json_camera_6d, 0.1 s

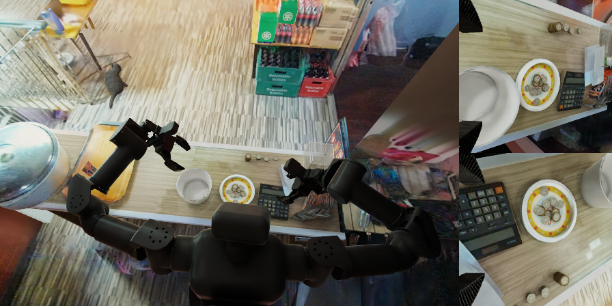R 226 152 1114, -44 23 87, 46 -77 44, 105. L -186 35 1154, 65 53 55, -12 78 -62, 105. Camera 1192, 0 -50 -87
{"right": {"position": [0.226, 0.152, 1.114], "rotation": [-0.768, -0.596, -0.234, 0.464, -0.770, 0.439], "gripper": 0.105}, "left": {"position": [-0.186, 0.035, 1.154], "rotation": [0.753, -0.330, -0.569, -0.123, 0.779, -0.615], "gripper": 0.105}}

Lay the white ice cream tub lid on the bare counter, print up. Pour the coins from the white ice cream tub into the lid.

{"done": true}
